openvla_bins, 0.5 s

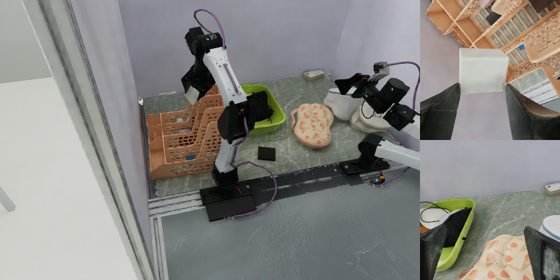R 553 -237 1181, -33 -76 56, 91 -8 42, 89. L -61 -171 1077, -12 34 93, 79 60 -12, 52. Camera 923, -1 -74 -67

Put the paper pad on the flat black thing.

128 128 128 128 128 128 255 227 133 142 117 189 140 108
